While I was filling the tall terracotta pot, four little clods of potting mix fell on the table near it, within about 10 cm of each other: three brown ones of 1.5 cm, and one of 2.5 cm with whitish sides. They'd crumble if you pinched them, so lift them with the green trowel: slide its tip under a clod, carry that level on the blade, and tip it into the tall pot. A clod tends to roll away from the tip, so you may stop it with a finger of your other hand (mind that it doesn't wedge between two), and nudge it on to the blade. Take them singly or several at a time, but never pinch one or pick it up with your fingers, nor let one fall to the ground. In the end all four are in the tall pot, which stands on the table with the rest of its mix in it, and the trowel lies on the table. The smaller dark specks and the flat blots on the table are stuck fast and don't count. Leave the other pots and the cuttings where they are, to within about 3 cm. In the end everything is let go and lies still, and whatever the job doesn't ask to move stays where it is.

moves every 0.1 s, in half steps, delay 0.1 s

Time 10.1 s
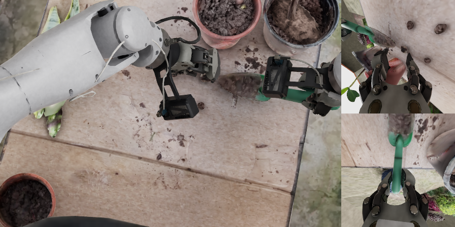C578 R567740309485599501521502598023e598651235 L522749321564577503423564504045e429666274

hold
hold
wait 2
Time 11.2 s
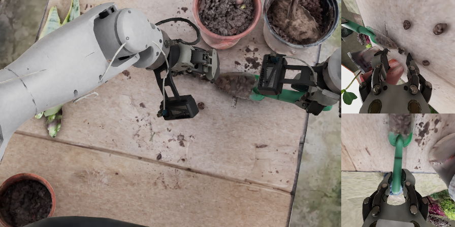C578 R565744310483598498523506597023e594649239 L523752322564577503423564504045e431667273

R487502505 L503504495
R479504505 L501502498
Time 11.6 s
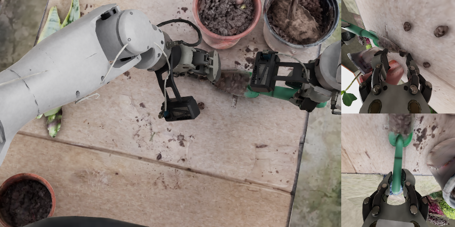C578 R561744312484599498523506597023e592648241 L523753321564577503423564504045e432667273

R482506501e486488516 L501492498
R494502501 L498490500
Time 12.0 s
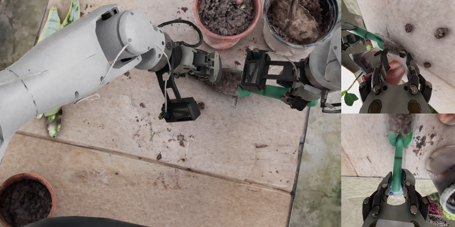C578 R558744312483599498523506597023e590647243 L523752321564577502423564505045e431667273

L512492499
Re494488508 L526494495
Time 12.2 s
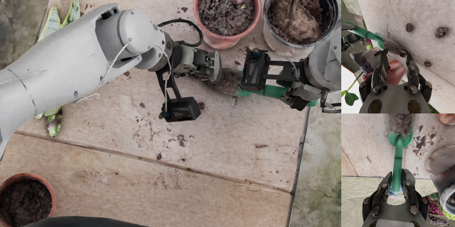C578 R558744312483599498523506597023e590647243 L524751321564577502423564505045e431667273

Re494484510 L535496491
L539494490
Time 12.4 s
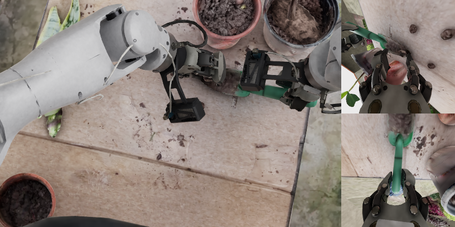C578 R558745312483599498523506597023e590646243 L527751320564577502423564505045e433667273

L539492490
L545490489
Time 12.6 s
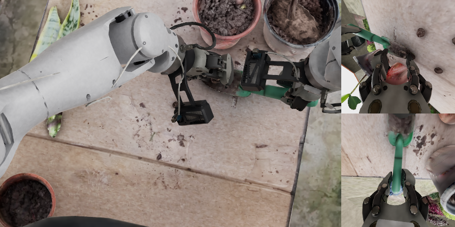C578 R558745312484599498523506597023e590645244 L530750319564577502423564504045e435667273

L546488488
R500498500 L502486501
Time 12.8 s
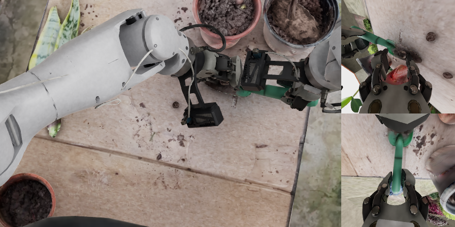C578 R558745312484599498523506597023e590645244 L535749317564577502423564505045e438667273

R502496500501500504490e501486504 L458486515
R507490480501500506490 L429490506500504502500
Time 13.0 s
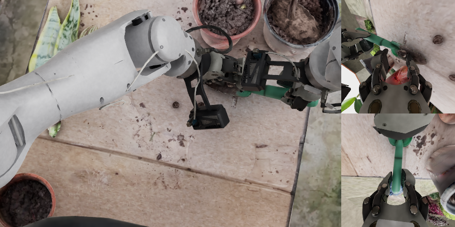C578 R558744312483598498523506597023e590644244 L535748317565576502424564505045e437666273

R516486459501500504490 L433490482499512502500
R515488461501500504490 L450494476499512502500
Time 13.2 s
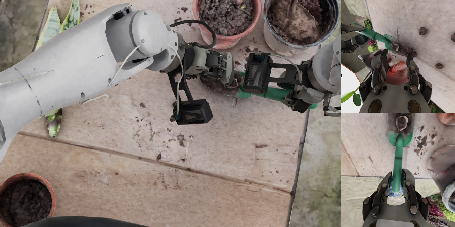C578 R559743310481598499523506597023e593643242 L527747318564577501423564507045e431666274

R515494461 L472502470500512500500
R512498458 L488506460500516500500
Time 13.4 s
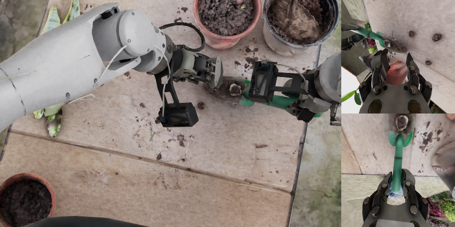C578 R560742306480598499523506597023e597641239 L523746315564577498423564510045e426665274

R512500460 L492510461500514500500
R510500466 L494506470500510500500
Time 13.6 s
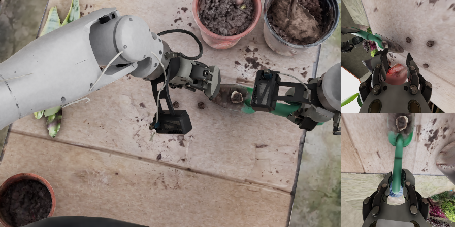C578 R561742302480598499523505597023e600640236 L522747311564577495424564514045e424665274

R508500473e514482488 L494506475500508500500
R507500478e511482493 L497504480500508500500
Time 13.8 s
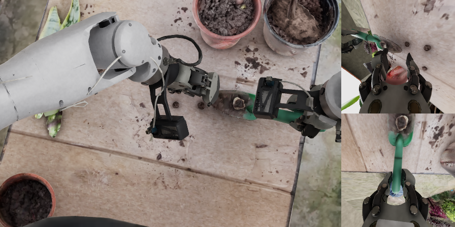C578 R562742299480598499523505597023e602639234 L521748309563577493425564516045e423666273

R506500484 L496504485500506500500e498490507
R503500489 L497506488e500492506
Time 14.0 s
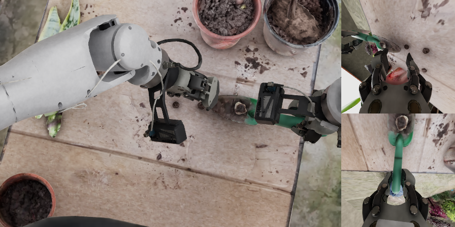C578 R562742297480598499523505597023e603638234 L521748307563577491425564518045e423666273

R502500491498500499490 L497508495
R500500492497500495490 L499510494
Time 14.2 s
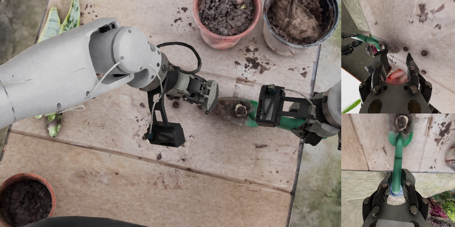C578 R563743296480598499523506597023e603638233 L521749306563577491425564519045e422665274

R498500492 L500512494
R495500495 L499510496
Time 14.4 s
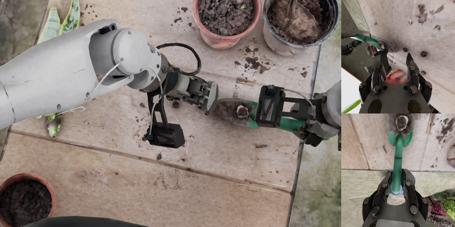C578 R563743295482598498523506597023e603637233 L521750305563577491425564519045e422665274

Re497490505 L501504498
Re497490505
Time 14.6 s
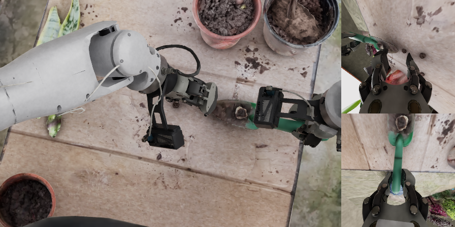C578 R563743295482598498523506597023e603637234 L521751305563577491425564519045e422665274

hold
hold
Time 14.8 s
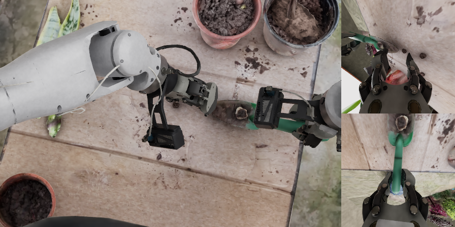C578 R563743295482598498523506597023e603636234 L521751305563577491425564519044e422665274

hold
R498502499501498496490 L501506498
R498506500502496491490 L501512498
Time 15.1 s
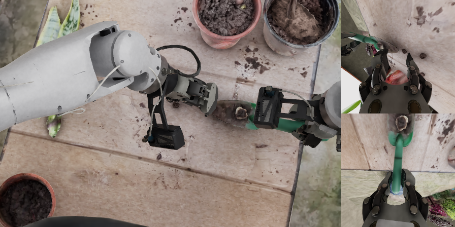C578 R563743295483599498523506597023e603636234 L521751305563577491425564519044e423666273

R492506502500496492490 L503514497
R490506502 L504510499
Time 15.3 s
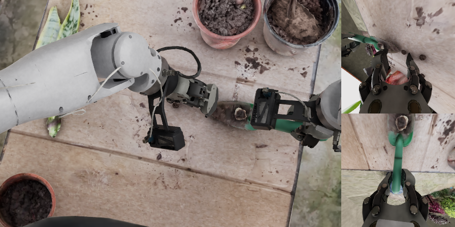C578 R562743295486599498522505597023e602636235 L521752305563577491425564519044e423666273

R486506503 L504504499
R489506505
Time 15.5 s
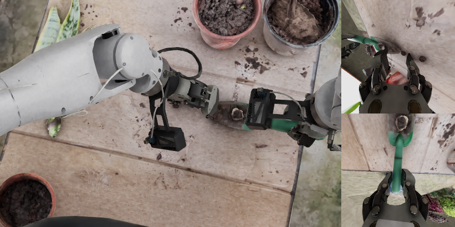C578 R561743295486599498521505598023e601636236 L521753305563577491425564519044e424666273

R488506503
R488506503 L500498500
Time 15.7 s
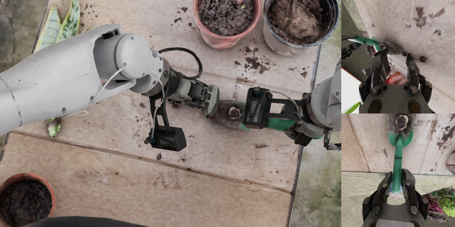C578 R559744296487599498521505598023e600636237 L522753305563577491425564519044e424666273

R490506502 L500496500
R491504504 L500492500
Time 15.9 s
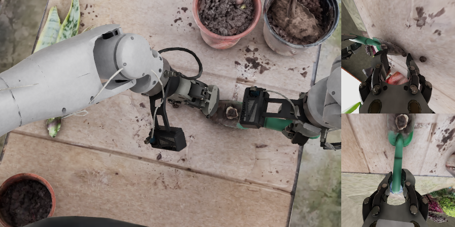C578 R558744296487599498521505598023e600637237 L522753304563577491425564519044e424666273

R495502503 L500488500
L499488502
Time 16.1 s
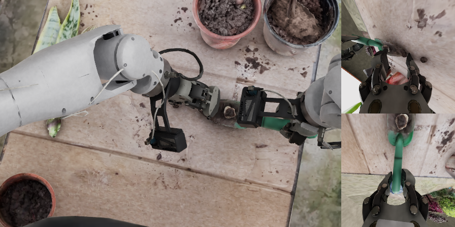C578 R557744296487599498521505598023e599637238 L522752304563577490425564519044e424666273

L505488503
Re495492505 L513492501
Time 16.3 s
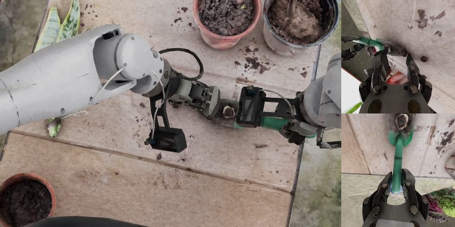C578 R557744296487599498521505598023e599637238 L522751304563577490425564519044e424666273

Re494490508 L520494497
L525494494
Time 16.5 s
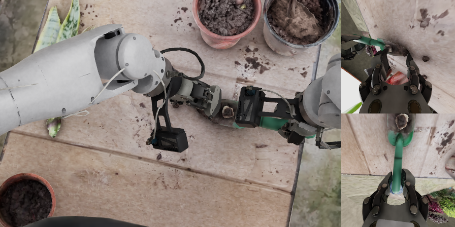C578 R557745296487599498521505598023e599636238 L523751304563577490425564519044e424666273

L528496495
L530496494
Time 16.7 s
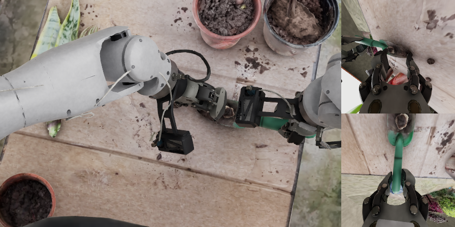C578 R557745296487599498521505598023e598636239 L526751303563577490425564519044e426666273

L531492494
L531490494
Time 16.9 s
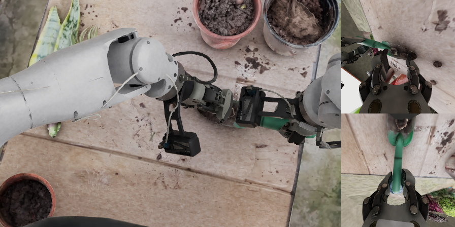C578 R557745296487599498521505598023e598636239 L529751302563577490425564519044e428667273

R500498500500502502490 L501486504
R502498500501502506490 L470486512
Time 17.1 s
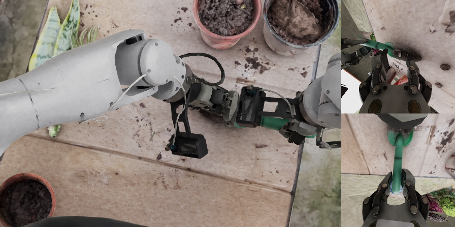C578 R557745297487599498521505598023e598636239 L531750301563577490426564519044e429666273

R495492497501500506490 L441486519
R488488495501500506490 L434484515
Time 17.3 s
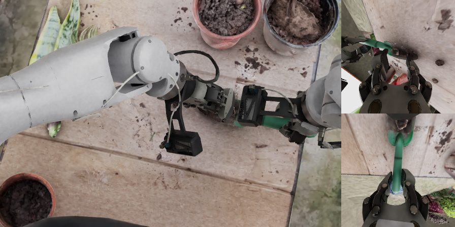C578 R557744297485599498522505597023e599635238 L527749302563577491425564519044e426666274

R483486496501500506490 L438484514
R489490499 L461488508
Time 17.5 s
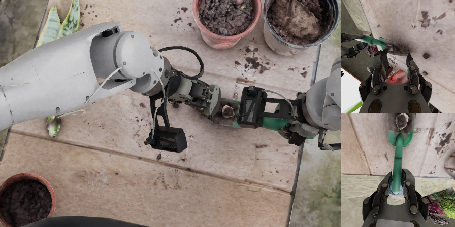C578 R556743296484599499522505597023e600635238 L520748304563577491425563519044e420665274

R483494498 L470496504
R479498497 L469502500
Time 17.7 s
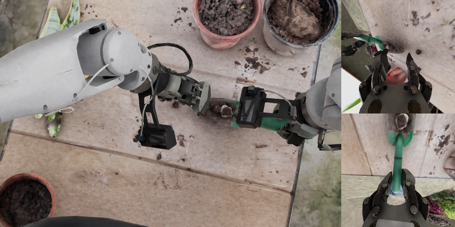C578 R555743296483599499522505597023e600635237 L516747305563577491425563519044e417664274

R476498496 L466506503
R481498497 L471506501
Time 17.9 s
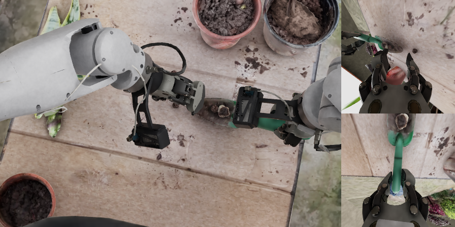C578 R554743296483599499522505597023e600635238 L513747305563577491425564519044e415663273

R483498496 L479504499
R485500498 L483502498
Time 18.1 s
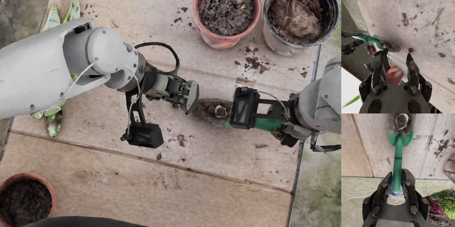C578 R553743295483599499522505597023e599635238 L511748305563577491425564519044e413663273

R489500497 L489502497
R491500498 L491506498
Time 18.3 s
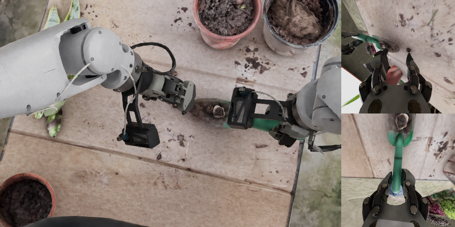C578 R552743295483599499522504597023e599635238 L510748305563577491425564519044e412663273

R489500499500498498490 L493510498
R489500499499498496490 L492514500
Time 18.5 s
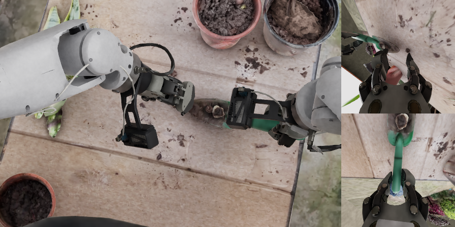C578 R552743295484599499522504597023e599635238 L509749305564577491426564519044e412663272

R489500497497500497490 L492512500
R491500498 L496506499
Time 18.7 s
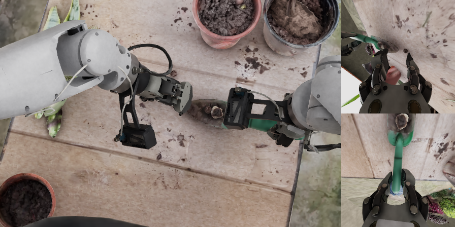C578 R551743295485599499522505597023e598635239 L508750305563577491425564519044e412664272

R494498500
R498500500
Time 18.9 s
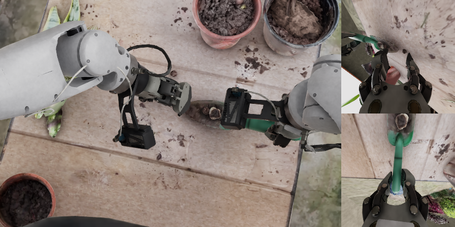C578 R550743295486599498522505597023e598635240 L508750305563577491425564519044e412664272

hold
R498502500499500496490 L502508500
R496502501498500490490 L502514500
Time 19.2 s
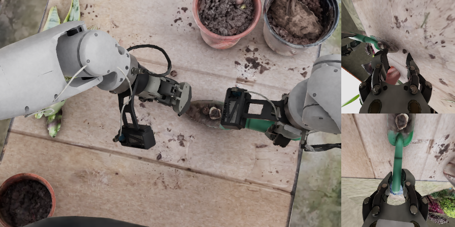C578 R550743295486599498522505597023e597635240 L508751305563577491425564519044e412664272

R490504502498500492490 L503514497
R485504506 L506510499
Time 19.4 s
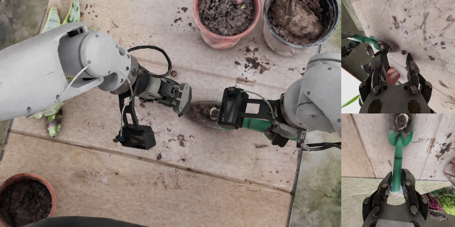C578 R550743295490599497523505597023e596635241 L508752305563577491425564519044e413664272

R486506503 L506504499
R484506502
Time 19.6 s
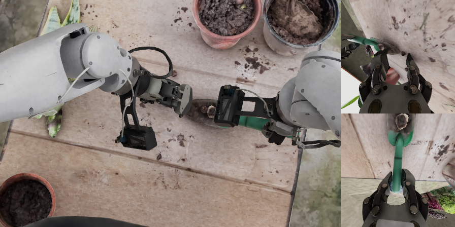C578 R549743296490599497523505597023e595635242 L509753305563577491425564519044e413665272

R484506500
R482504503 L502498500
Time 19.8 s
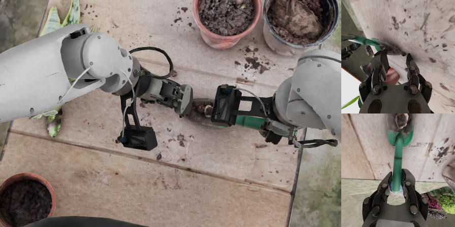C578 R547744296491600497523505597023e594635243 L509753305563577491425564519044e413665272

R484504502 L502494500
R484502502 L500490500
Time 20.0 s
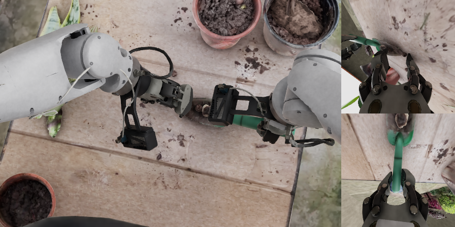C578 R546744297491600497523505597023e593636244 L509753305563577491425564519044e413665272

R490502501 L498488500
R494500500 L497488505
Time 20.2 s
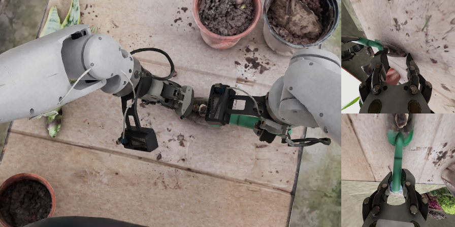C578 R545744297491600497522505597023e592636244 L509752304563577490426564519044e413665272

R496500499 L507488502
R496500499 L512492499
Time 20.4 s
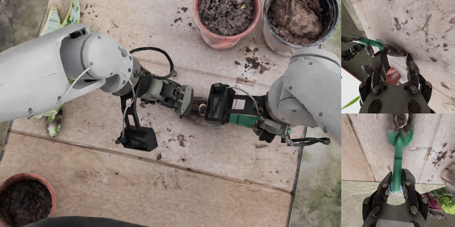C578 R545744297491600497523505597023e592636244 L509751304563577491425564519044e413664272

R496500499 L520494497
R496500499 L525494494
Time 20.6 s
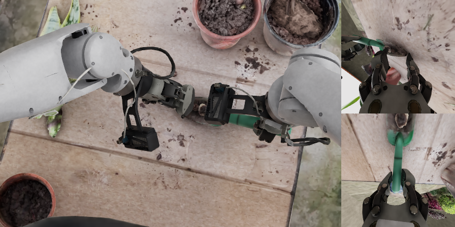C578 R545744297491600497523505597023e592636244 L510751304563577491425564519044e413664272

R496500499 L529494493
R496500499 L529496493
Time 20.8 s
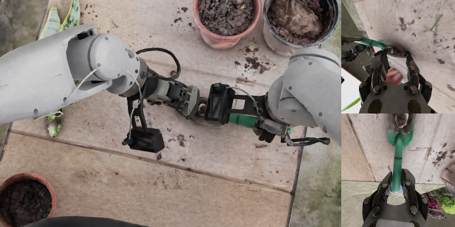C578 R545744297491600497523505597023e592636244 L513751303563577491425564519044e415665272

R500498498500500502490 L508488500
R501498498501500506490 L484480508
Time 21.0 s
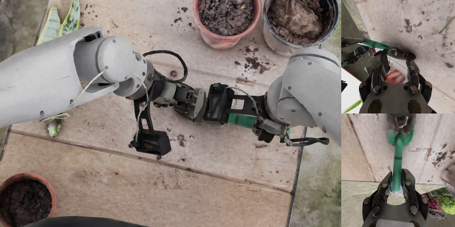C578 R544744297490599497523505597023e592636244 L515750302563577490426564519044e416665272

R511492518501500506490 L465478534
R517486535501500506490 L460480554
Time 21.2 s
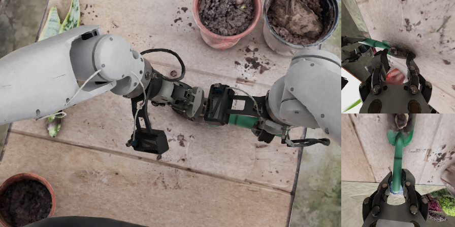C578 R544744297488599497522506597023e593636244 L513749303563577490426564519044e414664273

R513486536 L468486552
R511494534 L481496548
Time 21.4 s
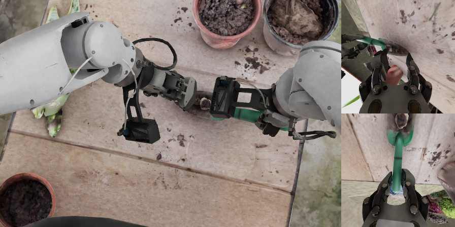C578 R546743300486599497522506597023e592636244 L509747308563577490425564519044e414663274

R509498537 L491502544500496500500
R509500537 L496502542
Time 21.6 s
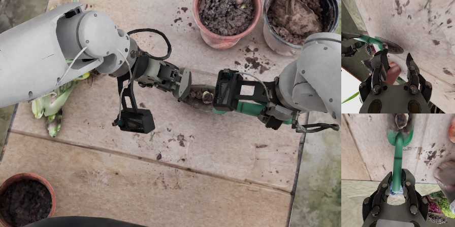C578 R547742304486599498522505597023e591636245 L507747313563577491425564519044e415662274

R507502529 L498502533500496500500
R506502523 L499500527
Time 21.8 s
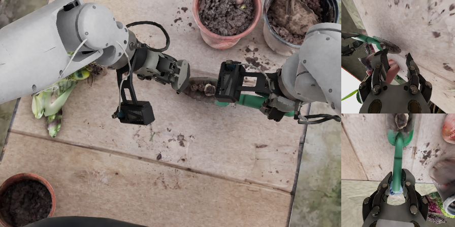C578 R548742307486599498522505597023e589637246 L507748316563577492425563518044e417662275

R504500517 L499500521
R503500514 L500498516
